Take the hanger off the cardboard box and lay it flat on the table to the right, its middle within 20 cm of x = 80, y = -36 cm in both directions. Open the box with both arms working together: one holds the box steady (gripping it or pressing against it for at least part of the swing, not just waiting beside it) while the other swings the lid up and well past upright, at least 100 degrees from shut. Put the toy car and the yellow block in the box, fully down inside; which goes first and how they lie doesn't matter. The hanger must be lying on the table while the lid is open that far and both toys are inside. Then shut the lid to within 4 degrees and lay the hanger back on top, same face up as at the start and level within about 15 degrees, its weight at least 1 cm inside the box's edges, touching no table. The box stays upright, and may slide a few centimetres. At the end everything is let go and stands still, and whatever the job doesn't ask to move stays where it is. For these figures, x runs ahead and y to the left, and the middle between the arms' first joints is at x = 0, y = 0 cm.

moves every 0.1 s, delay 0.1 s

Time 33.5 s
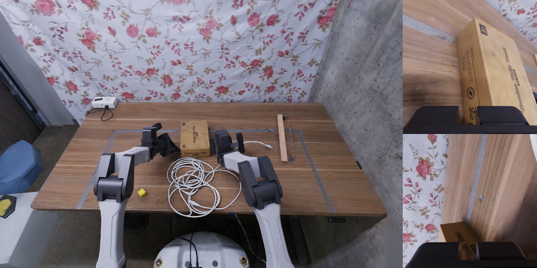C546 R507701434499545589519588456000 L468708421554552566575435490000

R499498500 L509486504505502499500
R499498500 L509486504505502499500
L508487504505502499500
L507487504505501499500
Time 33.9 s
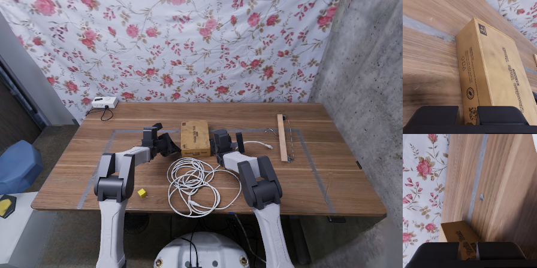C546 R507701434499545589519588456000 L469708421554552566575435490000

L506487503505501499500
L506488503504502499500
R498499499 L505489502503502499500
R497499498 L504492501502502499500
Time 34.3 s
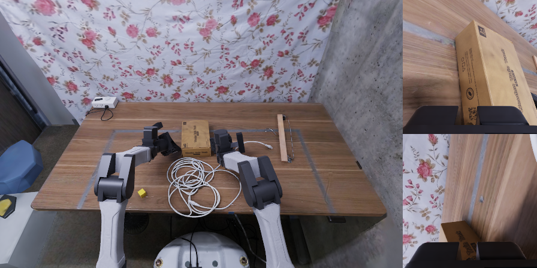C546 R508701434501544590519588456000 L469707422553551568576436489000

R497499498 L504494500
R497500498 L504495500
R496500498 L504496500
R496499498 L504496500
R497500498 L504496500
R497499498 L504496500
R497500498 L504496500
R497500498 L504496500
R497500498 L503496500
R497500498 L503496500
R497500498 L503497500
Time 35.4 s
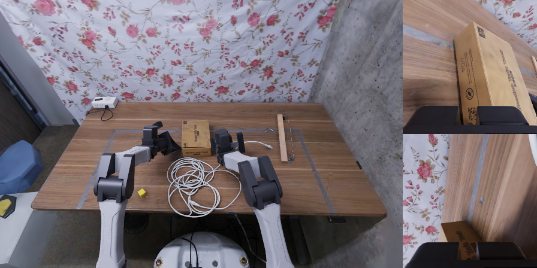C546 R508701434501544590519588456000 L470705422554550568575436487000

R496500498 L503498499
R496500498 L502499499
R496500498 L502500499
R495500498
R495500498
R496500498
R496500498
R496500498
R496500498
R496500498
R496500498
R496500498 L501495499501500499500
R496500498 L501490499
R497500498 L501485499502500498500
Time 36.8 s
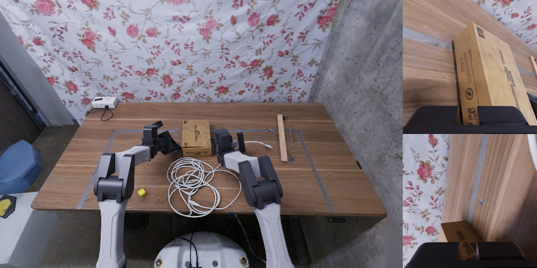C546 R509701434501544590519588456000 L470705423554549568575436487000

R497500498 L500480499
R496500498 L500477498502500497500
R495500498 L500478498501500497500
R494500498 L500480497501500497500
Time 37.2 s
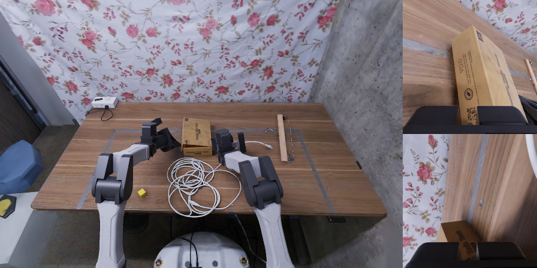C546 R510701435501545590519588456000 L470697423555546570575436483000

R493500498 L500483496500500496500
R493500498 L501485496499500496500
R493500498 L501488496498500496500
R493500498 L501493496498499497500
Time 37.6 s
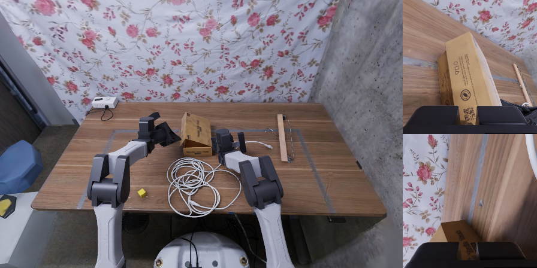C546 R509701435501545589518588456000 L471687423558540571572434478000

R494500498 L500498497497498497500
R495500498 L498503498496496498500
R496500499 L496509499495495499500
L492514500493494500500
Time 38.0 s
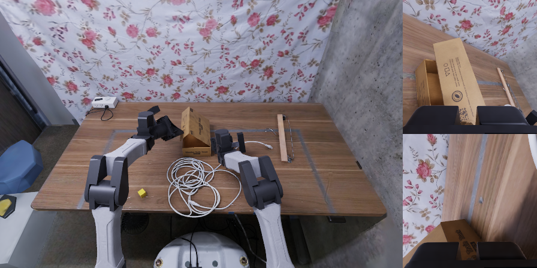C546 R508701434499545589519588456000 L476675423563530571566432470000

L490519501492493501500
R503500501 L474525505491490502500
R506500501 L458529509491487502500
R517500502 L442532513490484503500
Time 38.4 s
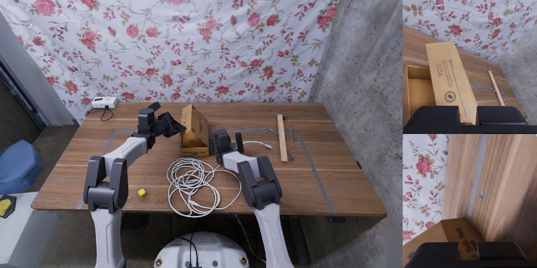C546 R505701433497545589520588456000 L478669422566526571564431466000

R529500503500503499500 L429533517490481503500
R531499505500504499500 L433534516491481504500
R542497508501506499500 L427533518491479504500
R551495510502507498500 L426531517491479504500
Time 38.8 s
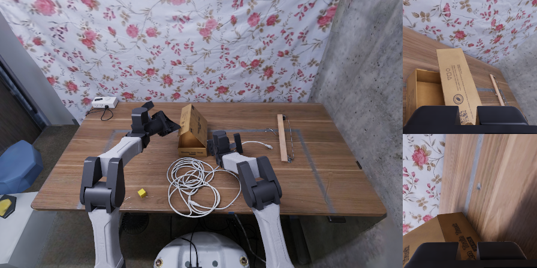C546 R503702431493547588521587456000 L471669424563525573564430469000

R549495510502508498500 L436532514491481504500
R557491513504510498500 L440534513491482504500
R561486515505510498500 L444536512490483504500
R565485515506510498500 L450541509490485505500
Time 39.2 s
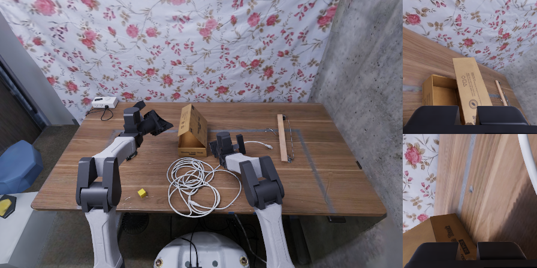C546 R507705430490550586522586453000 L463669426559525577566430473000

R568482517507511498500 L453546508489486505500
R564481517507511498500 L457554504488489506500
R559480516507510498500 L460562501487492507500
R548480515507509498500 L461562502487492507500
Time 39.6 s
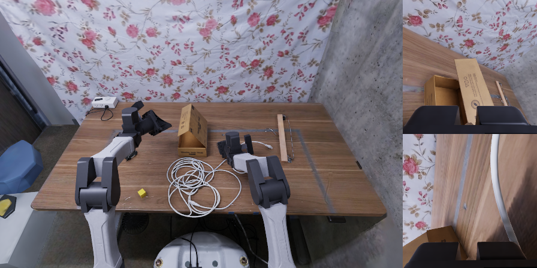C546 R517706431491551586522585452000 L462668425560525576565430471000

R541480514507509498500 L460562503486490507500
R538481514507510498500 L458562505485488506500
R538482514507510498500 L457562506485487506500
R538482514507510498500 L457562506485486506500
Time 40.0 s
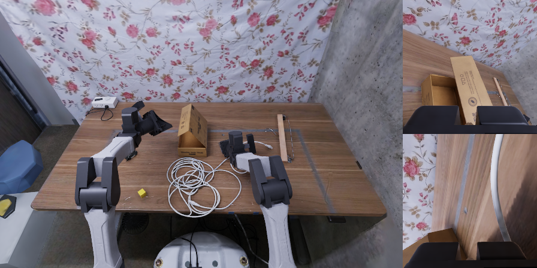C546 R518705431490550586522585452000 L462668424562524574565431468000

R539482514507511498500 L457562506485486506500
R536483512506510498500 L461561505485487505500
R527488509505508498500 L474565499484492505500
R515494505503506498500 L490560493486498505500
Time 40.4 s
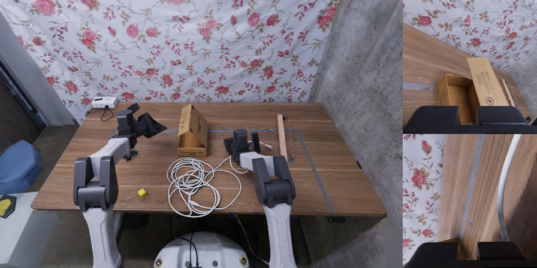C546 R525701434495546588520587456000 L454676426557529577568431476000

R496501500502497497500 L502545491490503505500
R486505496502489497500 L507530492495506505500
R476505493503482496500 L507514495498505503500
R468504492505476496500 L507505497500504502500
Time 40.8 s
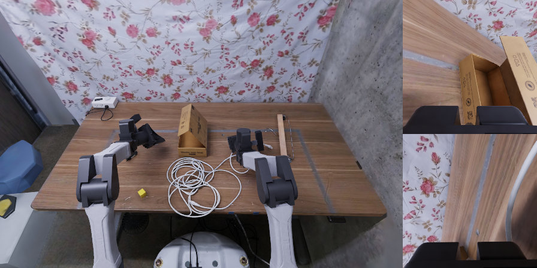C546 R528699435497542591522589459000 L451692423556541572571431484000

R463504490505472496500 L507499499
R461505490505470496500 L506496501
R468509490503477498500 L506496501
R470511491502478498500 L506496501
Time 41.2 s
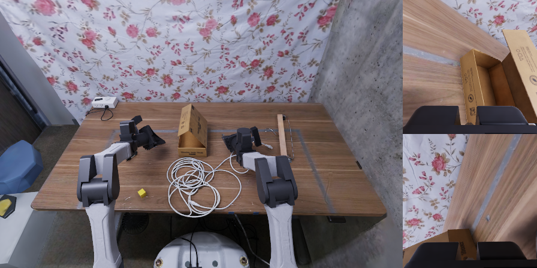C546 R520697433479537591534590472000 L451693422557542570572432483000

R471513492502479498500 L506496501
R472515493501479498500 L505496501
R477516495501483499500 L504496502
R479517497500485499500 L501496502
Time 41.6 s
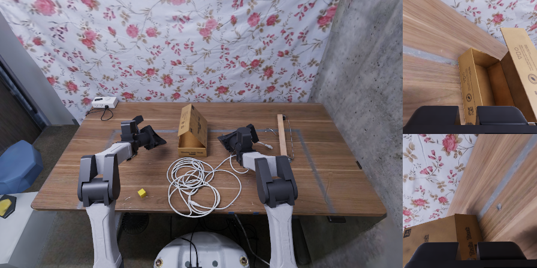C546 R515694431465532588540590483000 L453693422558542570571432482000

R480521496499486499500 L499496503
R480523496499486499500 L498496503
R480524496498486499500 L498496503
R480524496498486499500 L499497502
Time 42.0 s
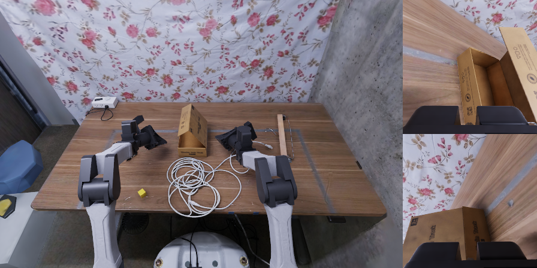C546 R512693430458530586543590490000 L453693422558542570571432482000

R481523496498487499500 L499498501
R484524496497489499500
R487526496496492500500
R488527497495493500500
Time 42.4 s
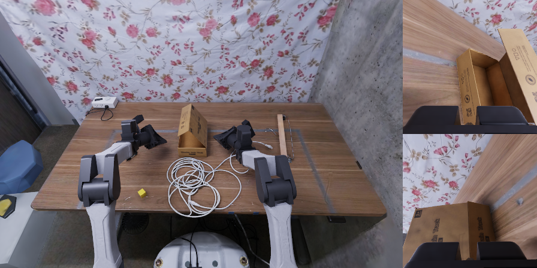C546 R510692430453528584545589495000 L453692423558542570571432481000

R489527497494494501500
R489528498494495501500
R491526496494496501500
R493521495495497500500
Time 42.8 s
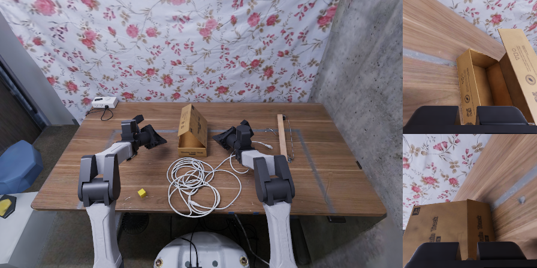C546 R508696430450530582545589495000 L453692423558542570571432481000

R495511496496498500500
R497503499
R500498501
R501498502
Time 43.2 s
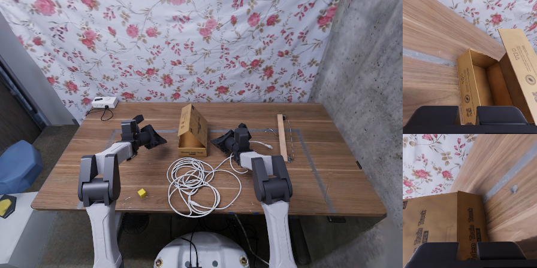C546 R507699429448532579545589493000 L453692423558542570571432481000

hold
R502502500
R502501500
hold
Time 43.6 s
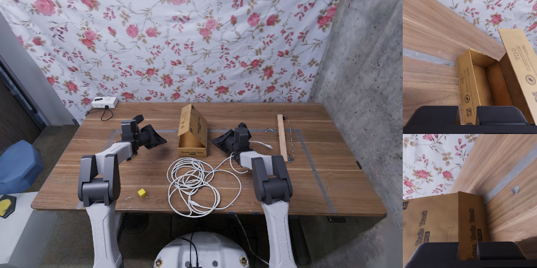C546 R507699429448532579545589493000 L453692423558542570571432481000

hold
R497500501500502500500 L511499501499501501500
R493500501 L524499502498503501500
R490500501500504500500 L534497502498504502500
R488500501500504500500 L541497501498505501500
R489500502500506500500 L540497498497503500500
R491500503500507501500 L534497496496501499500
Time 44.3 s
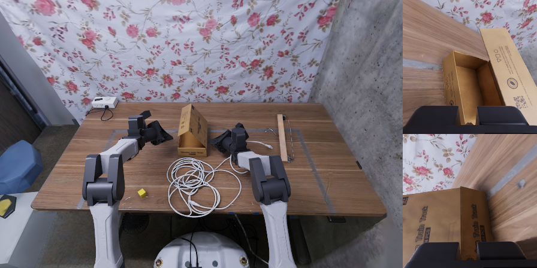C546 R502699429448533579546589493000 L465687424562540568571434475000

R496499504500506501500 L529491496497499498500
R497499503500505501500 L527483497499498498500
R497499502501504501500 L528472498504499499500
R497499502501503501500 L531460498509500500500
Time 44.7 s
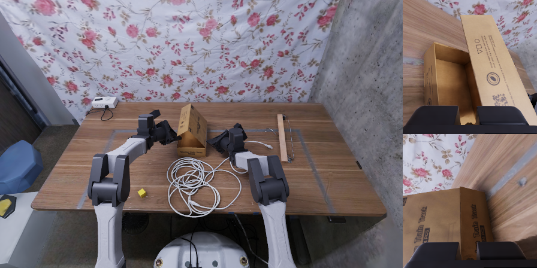C546 R502699429451533580546588492000 L473687422562542566570433477000

R497498501501503502500 L526457499510500500500
R496498501501503502500 L531449499514501501500
R496498501 L535445499518502502500
R496499500 L534447500518502502500
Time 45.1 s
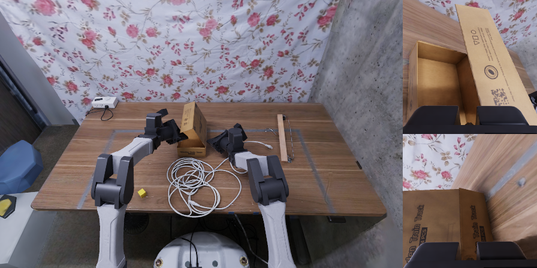C546 R502699430452533581545589491000 L481684421561542567572436475000

R497499499 L539449501521502503500
R498499499 L541451502522502503500
R498500499 L536454503522501503500
R498500499 L538456503523500503500
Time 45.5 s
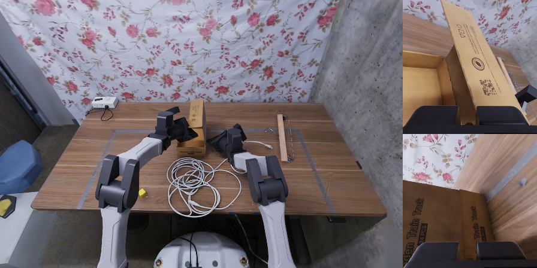C546 R501699430453532582545589491000 L493679420562538569573441466000

L540458504524500503500
L536460505523500502500
L535464505523500502500
R500501499 L534469505522500501500
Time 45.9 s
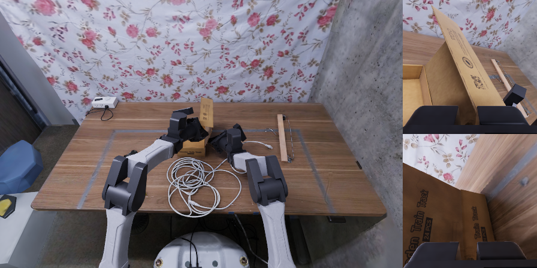C546 R501699430453531583544589491000 L505676419561532573576451457000

R499502499 L509474502517499500500
L486480498513499499500
R499501499 L470487495509499499500
L458486492507500500514
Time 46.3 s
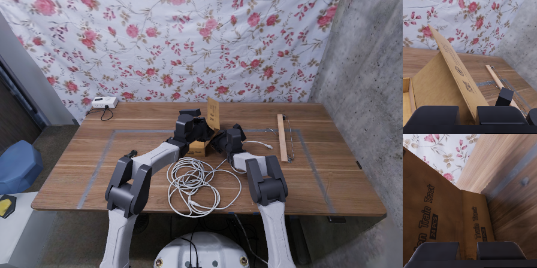C546 R501699430453531583544589491000 L507676417560526576577457453000

L454477493508501499506
L455471490509503499500
L471470490510504499500
L474476489509505501509
